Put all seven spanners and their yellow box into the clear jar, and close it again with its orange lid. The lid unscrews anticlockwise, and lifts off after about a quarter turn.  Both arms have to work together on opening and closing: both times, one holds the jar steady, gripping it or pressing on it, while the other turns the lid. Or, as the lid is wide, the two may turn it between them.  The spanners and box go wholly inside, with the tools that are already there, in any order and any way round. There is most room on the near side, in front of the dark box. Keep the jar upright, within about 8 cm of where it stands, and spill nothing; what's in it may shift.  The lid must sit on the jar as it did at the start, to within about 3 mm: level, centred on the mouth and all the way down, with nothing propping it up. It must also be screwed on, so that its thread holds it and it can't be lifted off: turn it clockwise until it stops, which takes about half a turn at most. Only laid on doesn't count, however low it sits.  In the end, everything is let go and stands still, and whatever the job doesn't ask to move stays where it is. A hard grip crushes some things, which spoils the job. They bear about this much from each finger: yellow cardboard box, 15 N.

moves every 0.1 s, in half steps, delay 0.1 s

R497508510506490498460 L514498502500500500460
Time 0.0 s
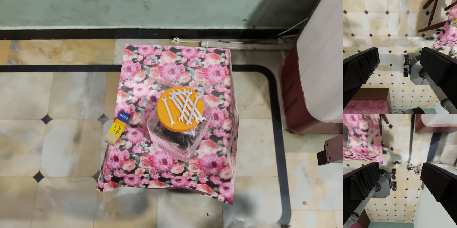C572 R589670279498600502600502499072e602653239 L366669280501600502600499501072e356653243

R490514520515478496460 L534498505500500497460
R486522531522466493484 L552496509499500496460
R480530540530456490500 L570494510499498496465
R472536546536448488500e534520432 L591490515501498494486e548490524
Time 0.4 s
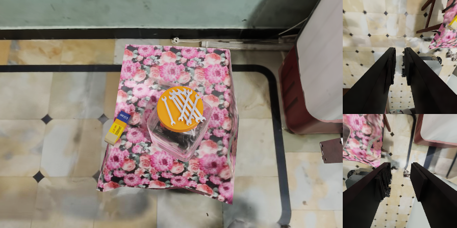C572 R589674286501599516599497517033e605655234 L373668282502600503600498503007e361653246

R467540550539440486500e545518417 L606490518501498494500e552488526
R462540546540436483500 L620488520500498493500
R453536545541436484500 L631486522500498493500
R441532534541438482500 L638484524501498492500
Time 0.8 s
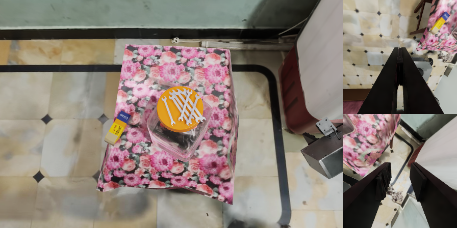C572 R582681298497589546581475553033e612658217 L395665286506600503600494507000e374650251

R432528526542440479500 L638484524500496490500
R408514514545442474500 L628486522500496490500
R388506501548446471500 L626486521501496492500e555470517
R376492485547458473500 L620488520500496493500e549468516
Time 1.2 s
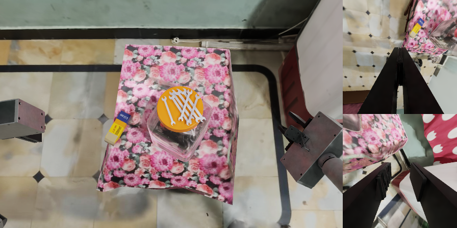C572 R566684306486568572545440566033e617659200 L423662292513599504598487512000e391645255

R376482471544470475500 L610490520500496493500
R378476464542480479500 L606490518500496490500
R393478460538488484500 L602490516500496490500
R403480460533490488500 L595492517500496493500
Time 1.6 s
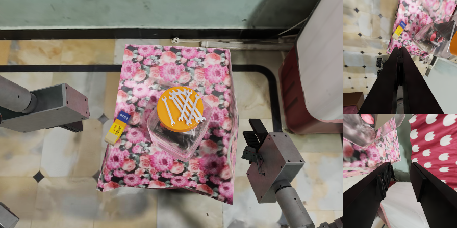C572 R542680301482545588519414548032e608663188 L445661297519598505597481516000e401639258

R414482462529492488500 L588492517500496493500e525468514
R422484463527496490500 L579492516501496492500e516470515
R432486466524496492500 L565496514500496493500
R440486470524496492500 L557498510500496493500
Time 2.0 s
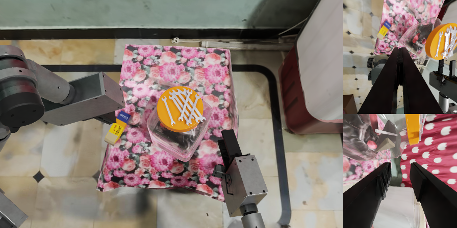C572 R526677294482526595509404528032e594665175 L463659302524597506595475520000e407633260

R440484470522498493500e443494457 L548498507499496496500
R444486472521498492500e456498475 L538498504499498496500e503482510
R448486474519496496500 L530498503e492486513
R454484479518496494500 L521500502500500497500
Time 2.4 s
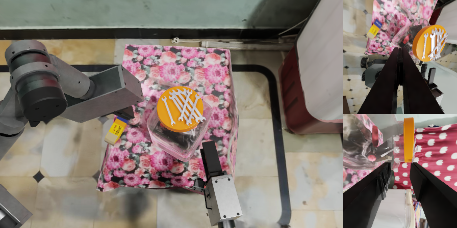C572 R515675287481511598503401512032e584664168 L472659304527596507593472522000e410629261

R458486481516498495500 L516500498
R468486487513498498500 L512500496
R473488490509498498500e502508523 L506500495e489494508
R485492494e503506518 L505500494e487494510
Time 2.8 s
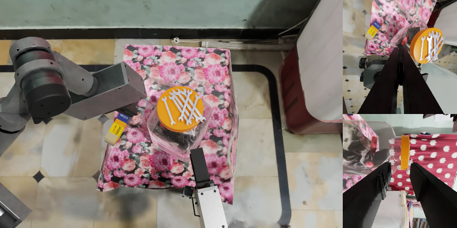C572 R510674284480503598500400503032e583666170 L474659305528596507593471523000e409628262

R488492497 L504500495
R493494498 L506500495
R493494498 L506500495
R493494498 L503500498
R493492498
R496496498
R497498500
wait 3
R498498504 L503508498
R494498509 L506518498
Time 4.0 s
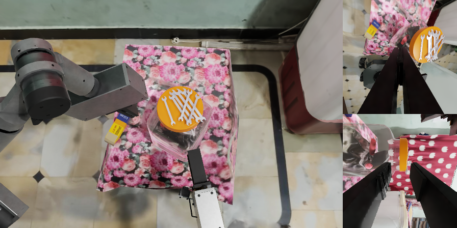C572 R508673284481501598500400501032e583666173 L474659305529596507593471523000e408627263

R492496519 L510536500
R489492526 L514552499
R487492530 L516560498e488516494
R484492532e490510537 L518564497e488514494
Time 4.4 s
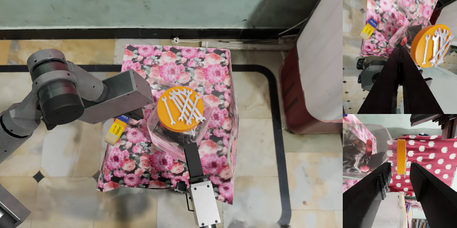C572 R506672287480500598500400500032e581667175 L476665305529595508593470523000e408630261

R486492531e494510539 L512560499
R489492526 L512550499
R494496519 L510538500
R496498515 L507528500
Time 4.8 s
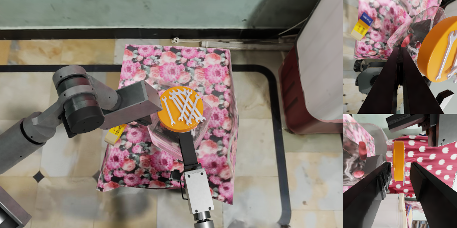C572 R503671294480500598500400500032e578669181 L480678305529596508593470523000e407632259

R497500510 L506516501e490496507
R499500506e508504517 L503510500e488492511
Re509502516 L500506500
hold
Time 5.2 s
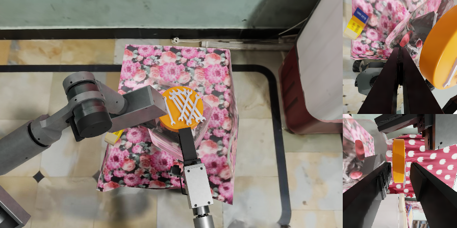C572 R503671296481501598500400501032e578669184 L483681304529595507593470522000e406632260

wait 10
L500502500
hold
hold
hold
hold
hold
hold
R498502501
R498502504
R499502506
R499504506
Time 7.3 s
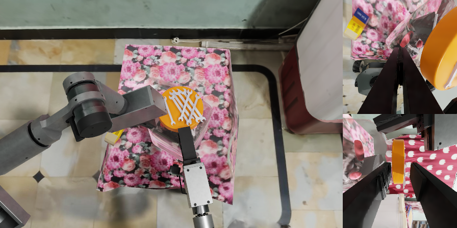C572 R503671296481500598500400500032e578670185 L483682304529595507593470522000e406632260

R499504506
R499502506e506502515
Re507502512
hold
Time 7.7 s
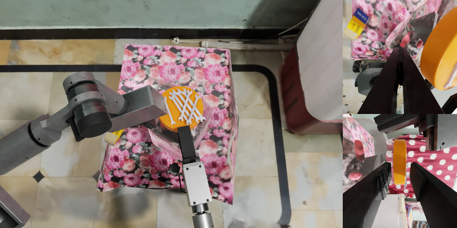C572 R502671297481501598500400501032e578670186 L483682304529595507593470522000e406632260

hold
hold
R500500500500498500468 L500502500
R499500498500498500468
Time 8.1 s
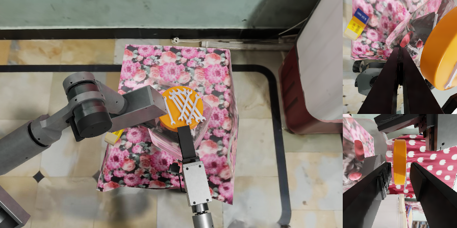C572 R502672297480501598500400501026e579670187 L483682304529595507593470522000e406632260

R500502500500500500482
R500500500500500500482
R500500500500500500482
R502500499500494500490
R506500498500486500490
R516502501500474500490
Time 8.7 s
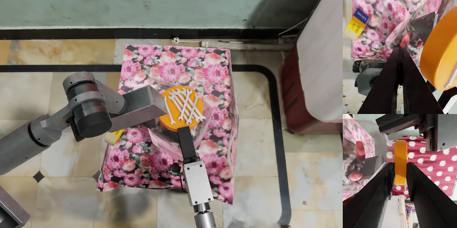C572 R503672297477501597500400501019e583669188 L483682304529595507593470522000e406632260

R521502504500466500490
R526502508502456499490
R530500513502448499490
R529500516499452498490
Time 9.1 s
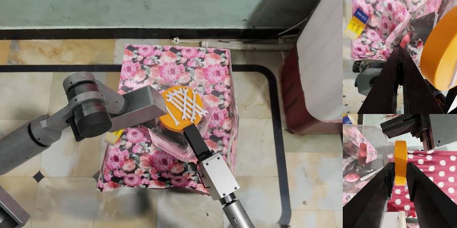C572 R506672298449500586500400500019e603666194 L483682304529595507593470522000e406632260

R525500516500458497490
R519500516502468499490
R518502517502478499490
R516500515500476500490
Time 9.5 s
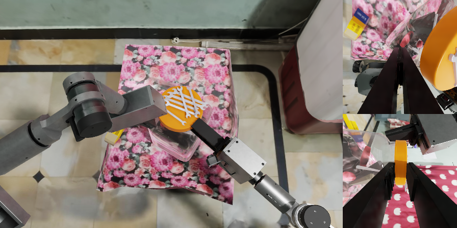C572 R509672300427501568499400501019e618659203 L483682304529595507593470522000e406632260

R516500515500474500490
R514500519500472500490
R513498520500466500490
R514500525500466500490
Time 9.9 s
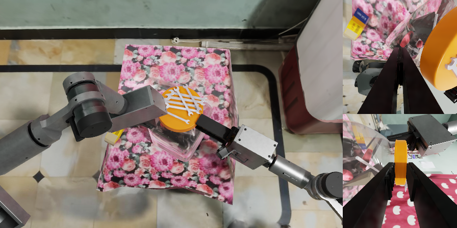C572 R512672303412501548500400501019e617659208 L483682304529595507593470522000e406632260

R514500525500466500490
R509496526500466500490
R508496527500466500490
R504496525500472500490
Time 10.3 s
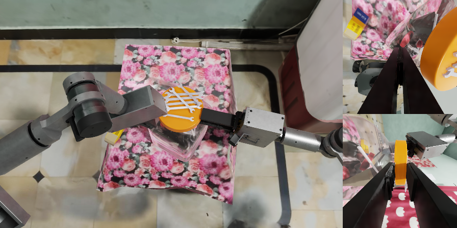C572 R513672306403500525500400501019e615656223 L483682304529595507593470522000e406632260

R500496517500476500490
R502498513500484500490 L500500500
R500496510500490500490
R500494503
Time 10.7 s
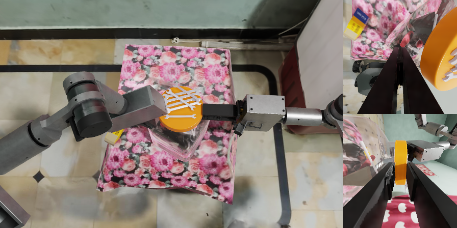C572 R514672308400501505499400501019e609652238 L483682304529595507593470522000e406632260

R500490503
R501490502
R501490502
R500494500
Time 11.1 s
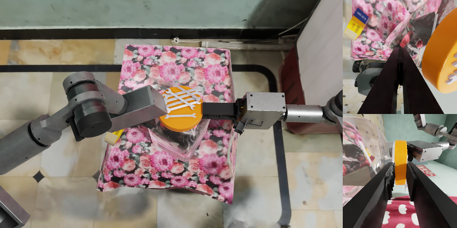C572 R514671309400501504499400502019e608652239 L483682304529595507593470522000e406632260

hold
hold
hold
R500496500 L493486498
R500494500 L488470497
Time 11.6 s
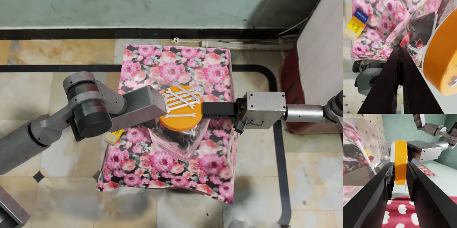C572 R514670309400501504499400502019e609652239 L482681304529596507593471522000e406632260

R500488500 L479440496
R500484500 L471418494502504499500
R499482498 L471414494503520500500
R498480497 L475416496504534502500
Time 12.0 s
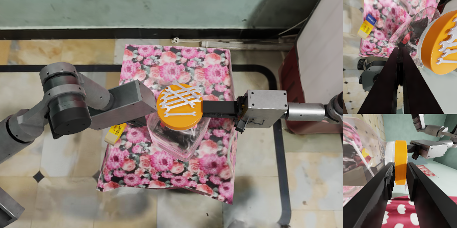C572 R514667309400501504499400502019e610651239 L477669302528596506594472518000e404629263

R496480495 L480422500508548504500
R496480495 L483428498510560503500
R493482490 L486440495510562503500
R489484486500502500490e503510480 L490452493509560506500
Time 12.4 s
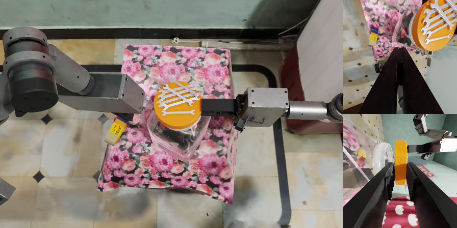C572 R513662308400501504499400501019e612651238 L472653301527596500594474479000e403619269

R482490476500504500490e503516470 L499470486509560506540
R478500467500504500490 L504486479508562504540
R473502460500504500490 L506498475508562504535
R470502460500506500490 L508504474509562506516
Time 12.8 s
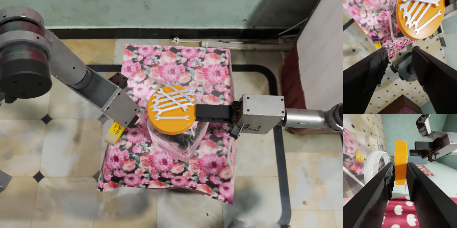C572 R509660303400501507499400501019e613653233 L471648298522597495574480436047e404612271

R469504456500506500490 L507506472509562506500
R469504456 L510506473509562506500
R471504457500504500490 L510506473509562506500
R470502460500506500490 L507506472506562505500
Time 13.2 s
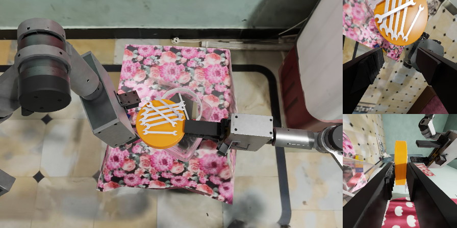C572 R502661294401501511499400501019e615656225 L473649292515599494536489408057e407610270

R469502458500504500490 L508506471506562505500
R471504457500504500490 L510506473509562506500
R469504458500506500490e509502478 L508506474509562506500
R469506458e508502481 L508508474509560506500
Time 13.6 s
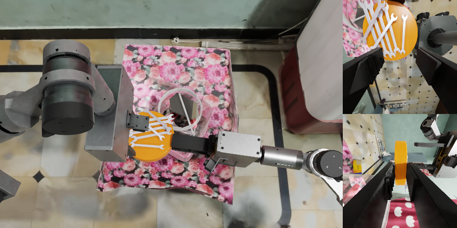C572 R495661286401501516499400500019e615658219 L475651286507600494489495401057e411608269

R474520462499502498490 L506518481508556504500
R476528468 L505526484508554504500e500498500
R482540473 L503536490505544504500e496504501
R487546482 L497542500505534504500
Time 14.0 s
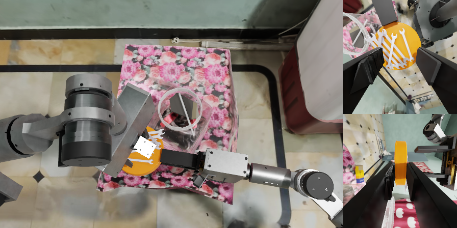C572 R490666279402501517499400500019e615659215 L477655282502600498449500414057e412609268

R492540489 L498542501504520502500
R495534494 L500540500501512502500
R499524498 L499526498
R498514501 L499518498
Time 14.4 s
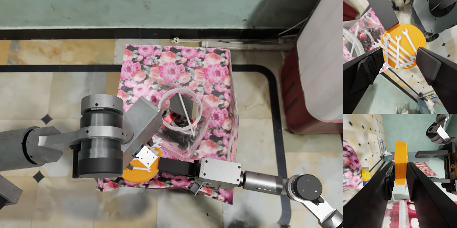C572 R489674276402502518498400501019e611662211 L477663281501600500436501423057e412612267

R498506501 L500508500
Le496492505
hold
hold
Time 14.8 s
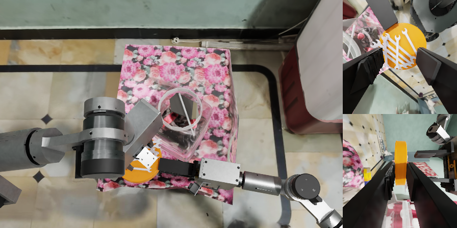C572 R489676277402502518498400501019e610662211 L477665281500600500436500423057e411613267

hold
hold
L498502501500500500460
L498506504500500500460
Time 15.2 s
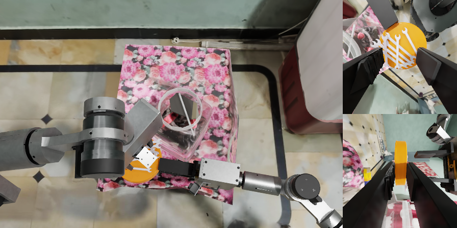C572 R489676277402502518498400501019e610662211 L477665281500600500436500423044e411612267

L496510508500502500484
L491514512500504500495
L491516514
L492516513500502500500
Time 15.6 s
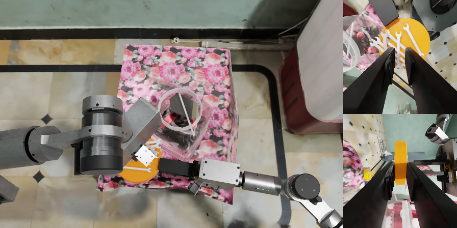C572 R489676277402502518498400501019e610662211 L476667283501600500435501424017e410613268

L493516510500504500500
L493518508
L496514505
L498512501e497496502
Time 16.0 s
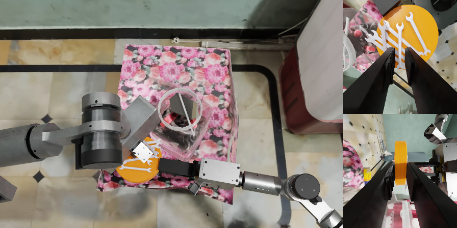C572 R489676277402502518498400501019e610662211 L474671285501600500433501425016e408614268

L498510501
L498506501
hold
hold
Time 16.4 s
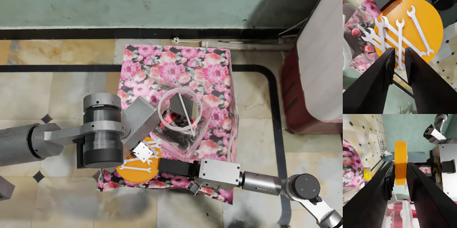C572 R489676277402502518498400501019e610662211 L474672286501600500433501425016e408614268

hold
hold
L500500500500500500489
L500500500500500500489
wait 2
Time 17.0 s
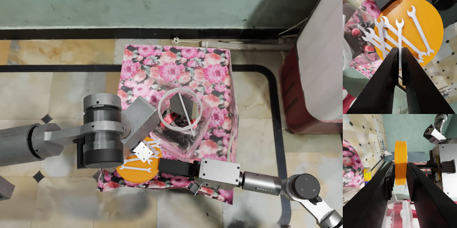C572 R489676277402502518498400501019e610662211 L474672286501600500433501425004e408614268

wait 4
L500496500
L500494500
L500482500
L500472500
L501474502
L501478502
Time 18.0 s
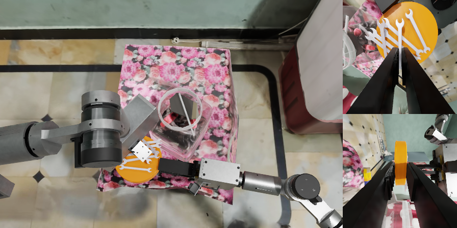C572 R489676277402502518498400501020e610662211 L474669286500600501433500426004e408612269

L500488500
hold
hold
hold
